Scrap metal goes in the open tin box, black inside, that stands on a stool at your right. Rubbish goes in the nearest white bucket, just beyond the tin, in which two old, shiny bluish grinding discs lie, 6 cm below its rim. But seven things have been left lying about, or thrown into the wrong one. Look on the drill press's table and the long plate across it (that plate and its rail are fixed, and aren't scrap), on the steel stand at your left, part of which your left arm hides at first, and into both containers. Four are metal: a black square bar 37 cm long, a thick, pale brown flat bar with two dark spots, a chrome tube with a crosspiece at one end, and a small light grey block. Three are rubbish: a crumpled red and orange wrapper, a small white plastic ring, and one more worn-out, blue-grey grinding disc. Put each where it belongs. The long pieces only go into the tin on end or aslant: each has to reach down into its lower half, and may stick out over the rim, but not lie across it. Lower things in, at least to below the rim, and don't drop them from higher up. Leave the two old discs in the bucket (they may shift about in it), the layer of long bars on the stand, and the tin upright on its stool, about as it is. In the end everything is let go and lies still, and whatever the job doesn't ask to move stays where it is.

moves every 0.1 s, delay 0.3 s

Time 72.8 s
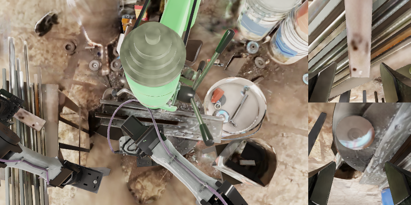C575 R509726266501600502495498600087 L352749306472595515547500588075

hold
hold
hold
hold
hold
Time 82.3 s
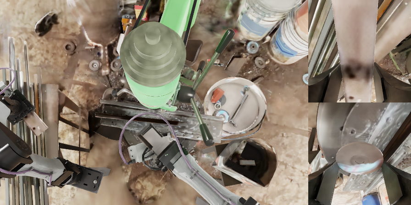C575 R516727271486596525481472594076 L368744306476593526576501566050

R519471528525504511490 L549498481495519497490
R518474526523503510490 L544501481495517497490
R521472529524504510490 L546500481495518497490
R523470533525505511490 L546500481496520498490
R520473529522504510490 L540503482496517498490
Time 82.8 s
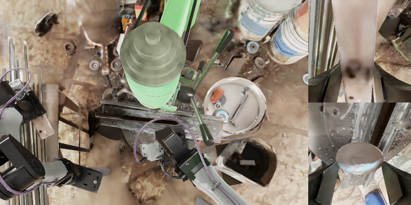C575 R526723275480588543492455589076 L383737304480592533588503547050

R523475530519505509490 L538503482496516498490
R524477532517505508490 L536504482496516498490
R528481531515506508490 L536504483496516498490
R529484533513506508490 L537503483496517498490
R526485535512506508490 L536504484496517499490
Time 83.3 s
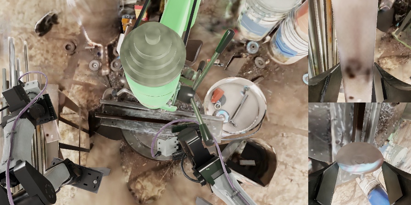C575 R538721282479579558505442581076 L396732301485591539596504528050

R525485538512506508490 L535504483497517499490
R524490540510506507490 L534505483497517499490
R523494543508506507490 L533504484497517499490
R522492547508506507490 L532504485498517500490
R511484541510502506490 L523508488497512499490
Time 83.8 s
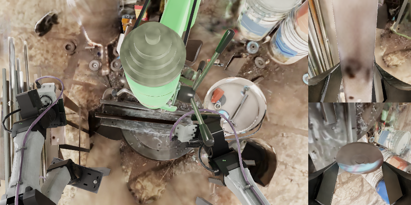C575 R553722291485576563522440577076 L409728298492589545600506507050

R511484542510502506490 L522508488497512499490
R513489543509503506490 L522507489497513500490
R521495549508505506490 L527505489499516501490
R515493539508504505490 L520506492498512500490
R514495538508503506490 L519506492498511500490
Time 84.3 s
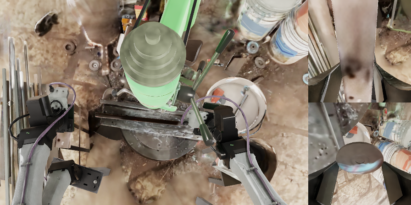C575 R562725300488577563531443576076 L419725295499587549599507490050

R514496540508504506490 L520506492498512501490
R521501547507506507490 L525504492500515501490
R516499538507504506490 L518505494500511501490
R515501536507504506490 L516506494499510502490
R515504537507504506490 L518507493499512502490
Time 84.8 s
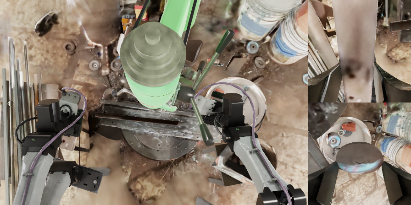C575 R571731310492579561540446574076 L428723293509585552596507472050

R520509543506505506490 L523505493500515502490
R516505535506504505490 L515506495500510502490
R516507532506504505490 L515505496500510502490
R516510533506503505490 L517506496500511502490
R520517537506504506490 L522505494500515502490
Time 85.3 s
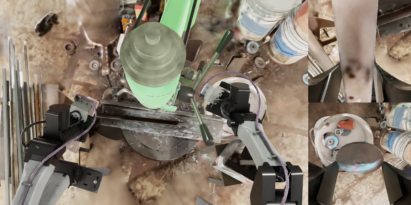C575 R579738318494580559549451572076 L437721289518583553590508456050

R516513530506503505490 L516505497500511502490
R516514528505504505490 L516505497500510503490
R515514531506503505490 L519504497501512503490
R519519536506504505490 L524502495501515502490
R515516526505503504490 L517502499501509502490
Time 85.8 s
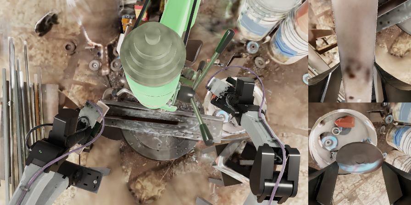C575 R586748323495582556555455570076 L444720286526582551582509443050

R516519524505503504490 L517501499501509502490
R515520526505503505490 L521500498501511502490
R519525531505504505490 L526499496500513502490
R515519524505503504490 L520498500500509502490
R515522520504503504490 L522496501500508502490
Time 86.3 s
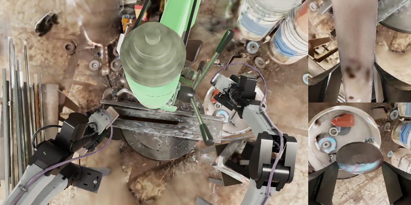C575 R592757330496583555561459568076 L452720282534582546570511429050

R515524521505503505490 L526493501500510502490
R517529526505503505490 L534490499500513501490
R514523519504503504490 L527491502500509500490
R514525518504503504490 L528492502500508501490
R514527519505503504490 L532492500499510502490
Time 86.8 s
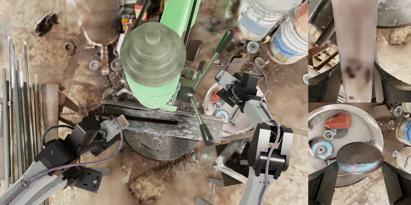C575 R598769335496584554566462564076 L459721277539585536554510417050

R516533522505503505490 L539492497497514503490
R512527515504502504490 L531493500499509501490
R512529513504502504490 L532495499498508501490
R512529515504502504490 L535497496497510502490
R513534520505502504490 L543497493496513504490
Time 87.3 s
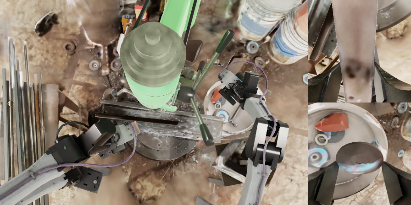C575 R604782339497585553571465561076 L468719274540588527540509409050

R510528512504501504490 L534497496497510502490
R508533505503501504490 L535499494497510502490
R507535506503501503490 L537501493497511504490
R508540512505501503490 L545503490496515506490
R505542508504500503490 L549507488495516506490
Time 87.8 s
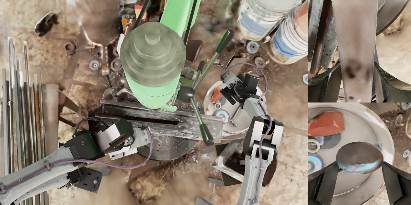C575 R608794341497585553574466558076 L477718271540590518528507404050

R503540504503500503490 L548510487495516506490
R501536503503499502490 L547513486495516506490
R501527506504499502490 L545522487496514505490
R501521507504499502490 L540527488496512504490
R501515507504499502490 L534530490497509503490
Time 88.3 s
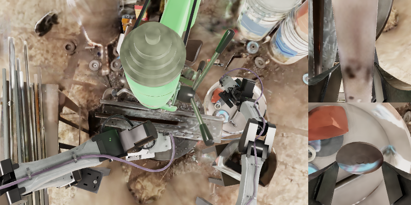C575 R609810342497585553575467557076 L494719267535593507510503401050

R500512506504499502490 L528527492497508502490
R500508504504499502490 L519525493498506502490
R499506504503499502490 L513522494498504502490
R500504504503499502490 L507522493498503502490
R500504504504499502490 L504523493498503503490
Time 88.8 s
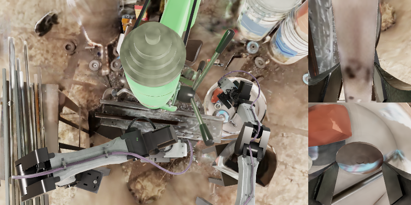C575 R610816342498584554575466556076 L504727265533594501500501400050

R499504503503499502490 L500525491497503505490
R499504503503499502490 L497529490497503506490
R500504503503499502490 L494531489496502507490
R501502504503499501490 L493532489496502507490
R502498506504500500490 L493529489496502507490
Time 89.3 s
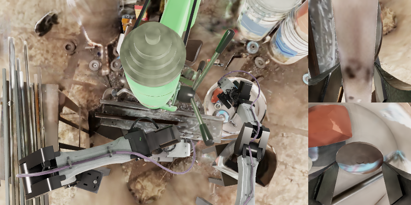C575 R609816343497584554575467557076 L506728265535594502499502400050

R502495507504500499490 L494526490497502507490
R500496505 L495523490497502506490
R499498502 L495522490497502506490
L494522490497502506490
R498501497 L493523490497502507490
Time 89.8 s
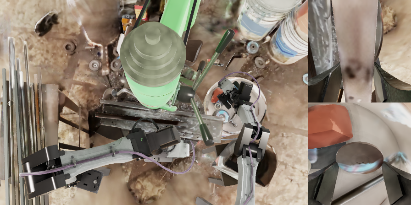C575 R610817344496582557576466556076 L506730265534594501499502400050

R498501497 L493520491497502506490
R499498499 L494513494497501504490
R499497501 L497504497
R499497500
R499497500
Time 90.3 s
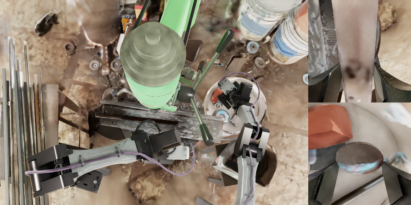C575 R610818343496582557576465556076 L504736263529596498497499400050

R500497500
R500497500
R500497500
R500497500
R501497500
R501497500499500500514 L501504501
R501497500499500500513 L503508502501500499490
R500497500499500500511 L504512502
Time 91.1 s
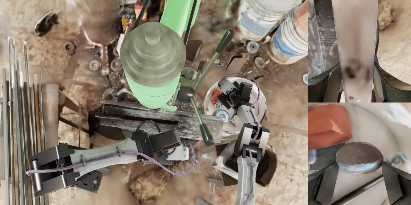C575 R610818343496582557576465556076 L505736262530595498497498400050

L503515502
R502484499502500499500 L501515501
R504469499505499499500 L500514501
R505467505507499498500 L501510501
R506456512510498498500 L501508501500500500490
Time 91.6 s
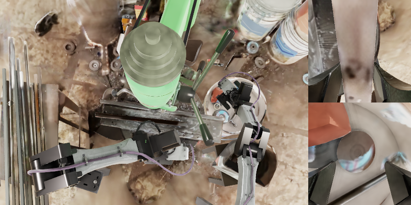C575 R609818342495584555576467556087 L505739262530595498497499400050

R505453506508496499500 L501508501
R502457492504495501500 L499509500500500501490
R502455491504494502500 L498508500
R502455491504493502500 L498507500
R500456489503492503500 L499505500
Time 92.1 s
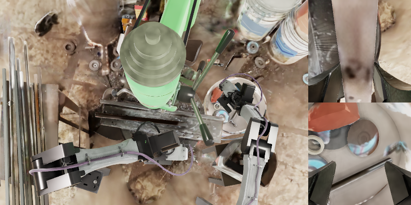C575 R607806334493586551576472558087 L505741262531595498497499400050

R500468495503493502500 L499505501
R497470491502492502500 L499505501
R495471484500492503500 L499505500
R492468476498491505500 L498505500
R496472485500492504500 L497504500
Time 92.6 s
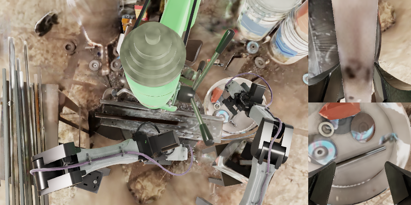C575 R608790329488585551574474561087 L505741262531595498497499400050

R497469487502492504500 L497504500
R494470483501492504500 L497504500
R490468475499491505500 L497504500
R493474483500492504500 L497504500
R493471484501492504491 L497504500500500502526
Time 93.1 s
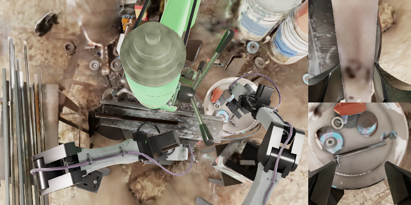C575 R605778321480586547572480567087 L505742262531595498497499400050

R491472481501492504491 L497504499500500502526
R488469474499492505495 L497503499500500502523
R491476482500493504500 L496501500
R491474483501493503500 L495501499
R489474479501493503500 L495501499
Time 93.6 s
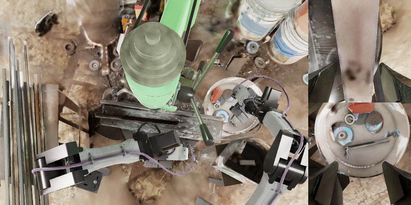C575 R602764312473586544568484572078 L506742263531595498497499400075

R486471472499493503500 L495501499
R490477482501494503500 L496501499
R486471480501493501500 L483490497498500507500
R480468471499493501500 L471479494497500511500
R470462463498492499500 L470460497498499507500
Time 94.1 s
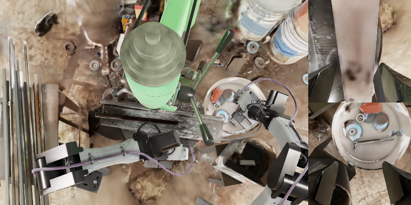C575 R599753305470585543565485575078 L506742263531595498497499400075

R465456464499491498500 L475441501500498501500
R463464470500491496500 L476439508502496494500
R465474472498492495500 L471448512502494492500
R471484474497494495500 L462464511501494494500
R473488475497495495500 L454479508500493497500
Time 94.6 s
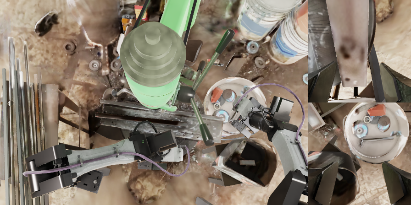C575 R590736294468584543560482578078 L498732262527596497498497400075

R473488477497496494500 L450486506498493498500
R471487478498496494500 L451487506498492497500
R482493485498498495500 L467489503498495497500
R482495484498499495500 L469491502499495496500
R478497483498498495500 L465493503499494496500
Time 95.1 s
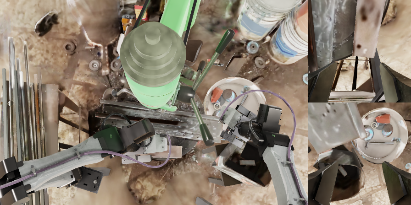C575 R575726284468586540549479585078 L481722268533594504512500401075

R471494479498497494500 L456493507500491495500
R465491480499496494500 L456490508501489495500
R467492481499497493500 L458491507502489495500
R469495480499497493500 L459493507502489495500
R483501486498500494500 L472496501500494497500
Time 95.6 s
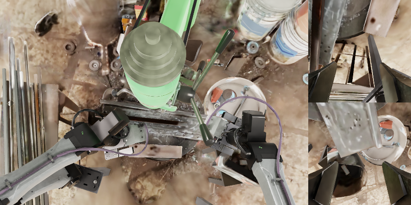C575 R562721277470587539541475588078 L466719274536593511527501404075

R483501487498500494500 L475496502500494497500
R478500487497499493500 L475496504501493497500
R469498484498497492500 L468495509502488497500
R478497489499498494500 L478495504502492497500
R480494493498499493500 L481495504501493498500
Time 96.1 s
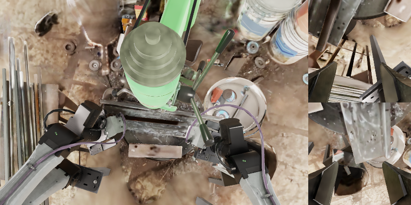C575 R552719270472589536534474590078 L454718278536592518541502409075

R478492494497499492500 L479495507500491498500
R467490492496496490500 L473493512500487498500
R475496496497498492500 L483492509500492498500
R478500497494500490500 L484489512500492497500
R476500498491500488500 L482486517501491497500
